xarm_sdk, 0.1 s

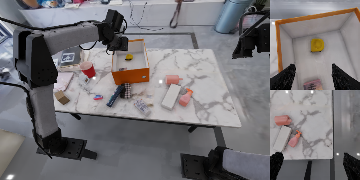R 279 -360 307, 46 -2 -89, -2 -100 1, 94. L 533 117 147, 66 -3 -75, -2 -100 2, 58. Camera -41 -76 552, 56 15 -81, 14 -99 -8
right.set_servo_cartesian([278.9, -360.2, 306.8, 179.6, -27.3, -1.1])
right.set_gripper_position(850)
left.set_servo_cartesian([533.0, 117.0, 146.6, 178.4, -41.1, -0.2])
left.set_gripper_position(528)

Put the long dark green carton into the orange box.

right.set_servo_cartesian([278.7, -360.1, 306.9, 179.6, -27.3, -1.1])
left.set_servo_cartesian([499.7, 113.4, 187.0, 174.4, -49.5, -1.5])
left.set_gripper_position(538)
